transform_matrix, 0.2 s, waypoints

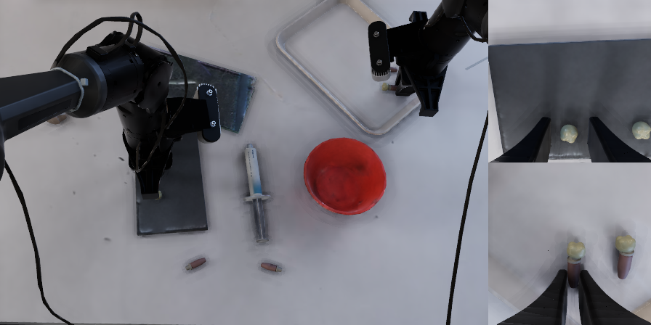R 452 -276 15, 5 4 -100, 100 -1 5, 8. L 309 96 19, 0 0 -100, -100 -10 0, 28. Camera 4 8 704, 41 -5 -91, 2 -100 6
right matrix: 0.004 0.999 0.050 0.452 0.999 -0.006 0.035 -0.276 0.035 0.050 -0.998 0.015; gripper: 0.008
left matrix: 0.100 -0.995 0.002 0.309 -0.995 -0.100 -0.001 0.096 0.001 -0.002 -1.000 0.019; gripper: 0.028

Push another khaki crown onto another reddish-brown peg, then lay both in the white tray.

right matrix: -0.002 0.998 0.057 0.452 0.999 0.000 0.034 -0.271 0.034 0.057 -0.998 0.014; gripper: 0.000
left matrix: 0.094 -0.996 0.003 0.309 -0.996 -0.094 0.000 0.097 0.000 -0.003 -1.000 0.020; gripper: 0.025
